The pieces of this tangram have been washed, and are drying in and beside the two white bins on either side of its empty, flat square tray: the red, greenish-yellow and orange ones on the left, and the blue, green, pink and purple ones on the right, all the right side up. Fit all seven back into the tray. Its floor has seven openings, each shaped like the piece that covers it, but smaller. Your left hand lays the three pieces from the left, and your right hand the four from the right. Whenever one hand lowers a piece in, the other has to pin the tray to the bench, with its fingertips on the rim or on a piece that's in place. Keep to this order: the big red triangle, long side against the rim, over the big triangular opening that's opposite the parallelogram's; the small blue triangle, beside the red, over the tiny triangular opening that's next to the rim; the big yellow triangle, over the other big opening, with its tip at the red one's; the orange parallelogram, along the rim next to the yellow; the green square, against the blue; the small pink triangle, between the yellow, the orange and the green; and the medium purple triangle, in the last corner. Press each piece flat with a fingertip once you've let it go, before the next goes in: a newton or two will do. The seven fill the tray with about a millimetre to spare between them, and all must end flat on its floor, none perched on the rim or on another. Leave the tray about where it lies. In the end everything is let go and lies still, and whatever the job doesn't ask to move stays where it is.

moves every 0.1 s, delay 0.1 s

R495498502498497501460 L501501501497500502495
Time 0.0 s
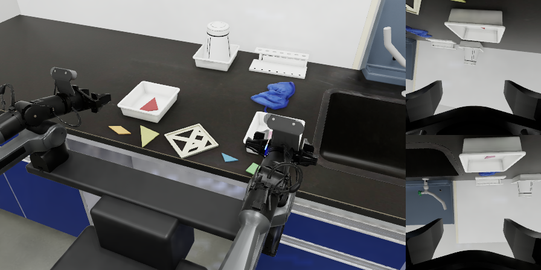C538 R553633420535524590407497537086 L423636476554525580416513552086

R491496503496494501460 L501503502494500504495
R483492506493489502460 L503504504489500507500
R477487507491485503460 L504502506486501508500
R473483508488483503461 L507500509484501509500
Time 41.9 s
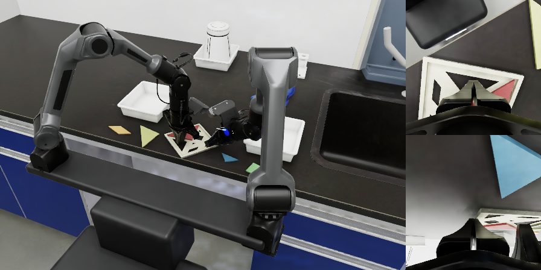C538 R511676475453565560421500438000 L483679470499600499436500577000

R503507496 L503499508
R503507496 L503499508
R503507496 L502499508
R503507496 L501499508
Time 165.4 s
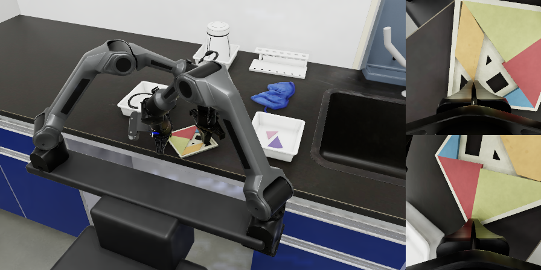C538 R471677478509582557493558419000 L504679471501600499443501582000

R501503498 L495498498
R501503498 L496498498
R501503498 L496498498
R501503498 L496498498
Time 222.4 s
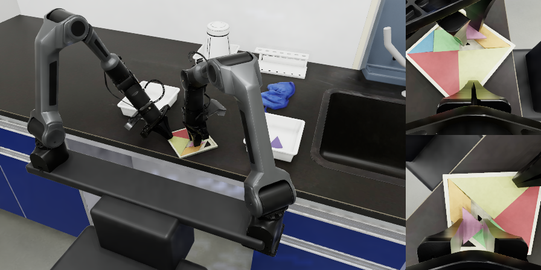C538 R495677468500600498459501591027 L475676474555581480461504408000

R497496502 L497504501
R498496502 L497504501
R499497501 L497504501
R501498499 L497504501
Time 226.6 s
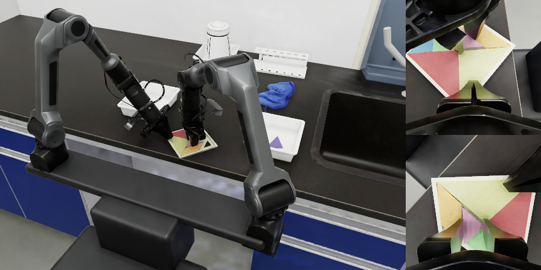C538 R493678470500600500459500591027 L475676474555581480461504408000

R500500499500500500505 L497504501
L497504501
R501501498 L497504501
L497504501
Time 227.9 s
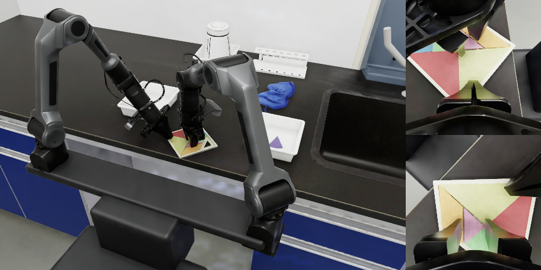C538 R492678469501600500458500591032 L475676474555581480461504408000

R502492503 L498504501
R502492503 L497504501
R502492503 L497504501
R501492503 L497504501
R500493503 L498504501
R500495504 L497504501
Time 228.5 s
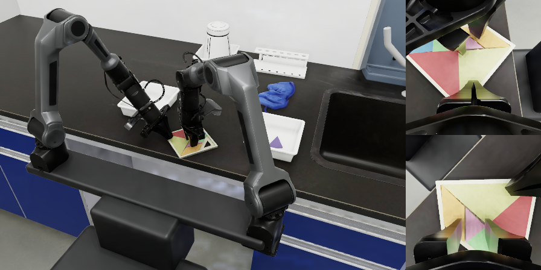C538 R492677469501600499458501591032 L475676474555581480461504408000

R500497504 L497504501
R500498503 L497504501
R500499502 L497504501
L497504501
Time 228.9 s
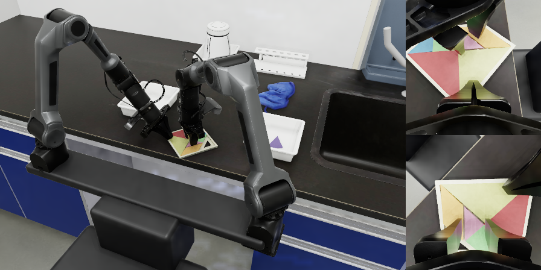C538 R492676470500600500458500591032 L475676474555581480461504408000

L497504501
L497504501
L497504501
L497504501
L497504501
R502501500500500499495 L498504501
R503501501501500498495 L498504501
R504501501501500497493 L497504501
R506501501502499496493 L497504501
R506501501502499496493 L497504501
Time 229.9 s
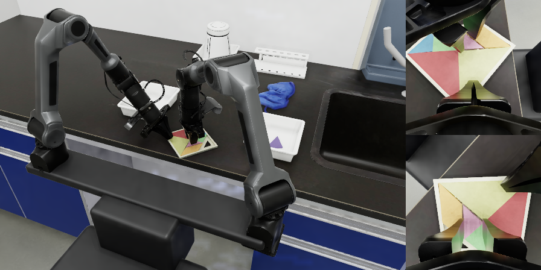C538 R492676470501600501459500591024 L475676474555581480461504408000

R506501500502498495493 L497504501
R505501500502498495493 L497504501
R505502499502498495493 L497504501
R503503498501498496494 L497504501
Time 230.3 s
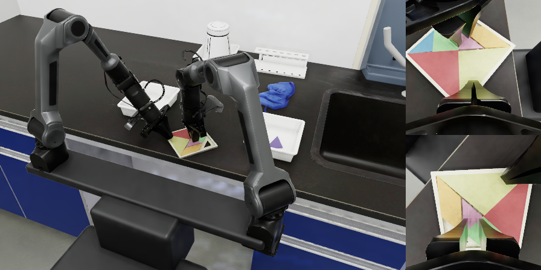C538 R494676471505600503460499592014 L475676474555581480461504408000

R502504497501498497495 L497504501
R501506497500498498495 L497504501
R501507497500498498495 L497504501
R500507498 L497504501
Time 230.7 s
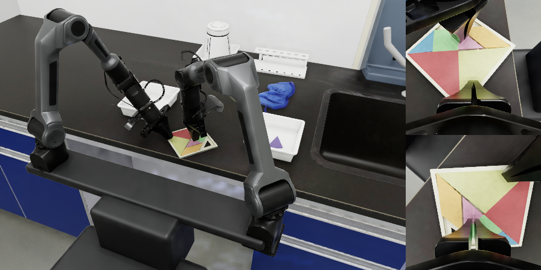C538 R495676471506600504460499592001 L475676474555581480461504408000

R500508498 L497504501
R500509497 L497504501
R500510497 L497504501
R500510496 L498504501
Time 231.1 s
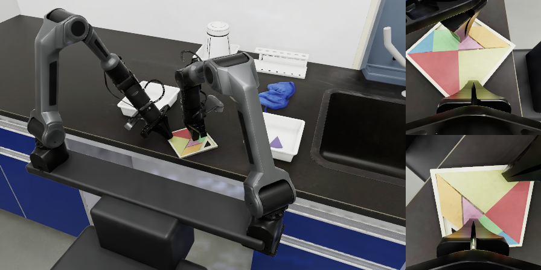C538 R495676471507600503460499592000 L475676474555581480461504408000

R499510496 L497504501
R500510496 L497504501
R500510497 L497504501
R501509497499498498500 L497504501
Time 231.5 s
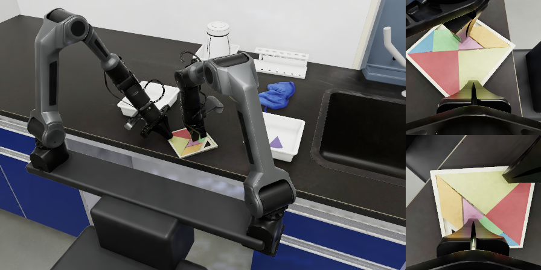C538 R495676471507600504460499592000 L475676474555581480461504408000

R501509497 L497504501
R500508497 L497504501
R500508498 L497504501
R500507498 L497504501
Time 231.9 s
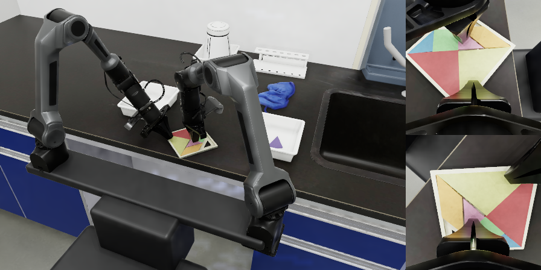C538 R495677471507600503460500592000 L475676474555581480461504408000

R500504498 L498504501
R500502498 L498504501
R501502498 L497504501
R501502498 L497504501
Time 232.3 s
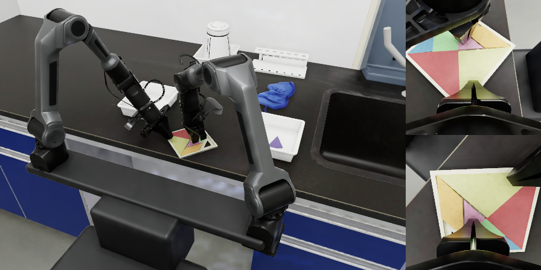C538 R495678471508600504459500591000 L475676474555581480461504408000

R500502498 L497504501
R500502499 L497504501
R501502499 L497504501
R501502498 L497504501
R500501499 L497504501
R500501499 L500499501
L502494500500499500500
L502492500
L501489500
L501489500
L502490500
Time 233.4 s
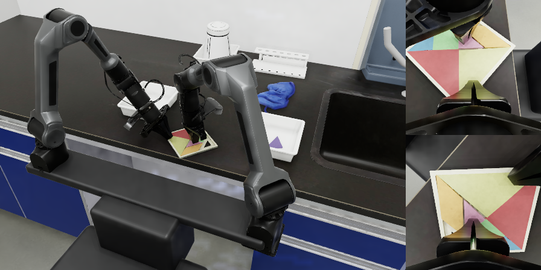C538 R495678471508600504459500591000 L475676474555581480463503407000

L508491499505508500500
L513492497507515501500
L517493496510520503500
L513495495507515502500
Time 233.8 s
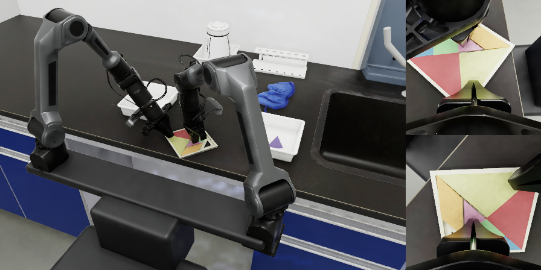C538 R495678471508600504459500591000 L476675474552583480455507411000

L507496495503508501500
L504495496501503500500
L504495498
L504495498
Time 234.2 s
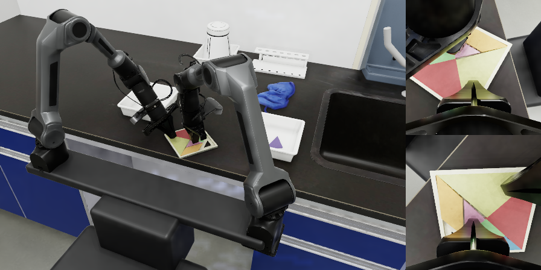C538 R495678471508600504459500591000 L478675473548585478447509416000

L504494499
L503495499
L502495500
L502496500
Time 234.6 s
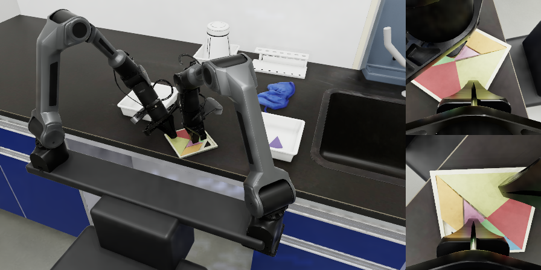C538 R495678471508600504459500591000 L478675473548585478446509416000

L501497501
L501498501
hold
hold
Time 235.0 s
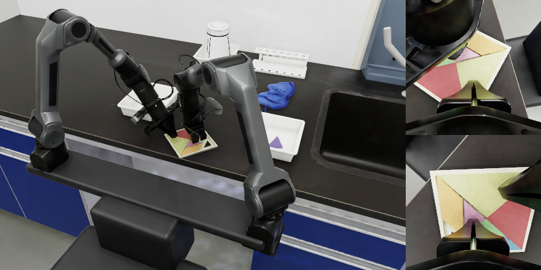C538 R495678471508600504459500591000 L479674473548585478446509416000

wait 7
L497500501498497499500
L494500501497494499500
L491501501495491498500
L489502501495489499500
L492502501496492499500
L492502502496492499500
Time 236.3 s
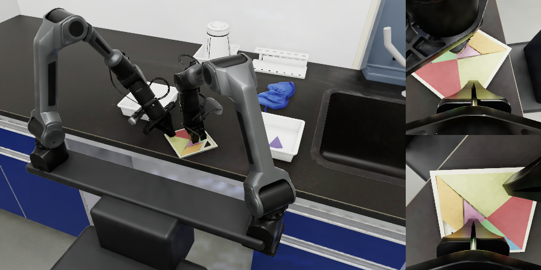C538 R495678471508600504459500591000 L477674473552583479453507412000

L491503503496491499500
L492503502497492500500
L494503501498495500500
L496503501499497500500
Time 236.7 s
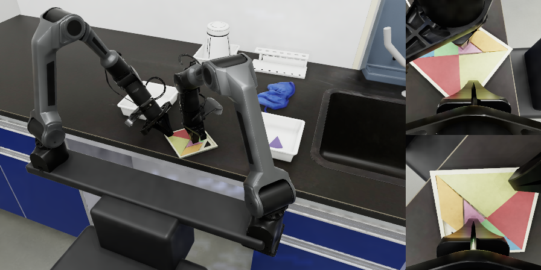C538 R495678471508600504459500591000 L476674474554582480459505409000

L496503501
L496503500
L496503500
L497503500
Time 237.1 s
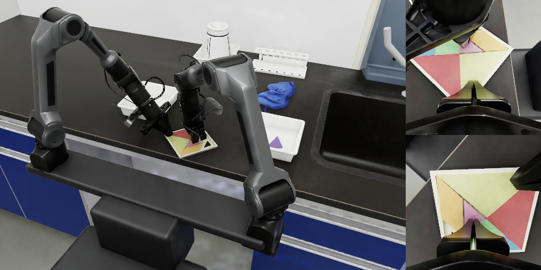C538 R495678471508600504459500591000 L475674474555581481461504408000

L499502500
hold
hold
hold
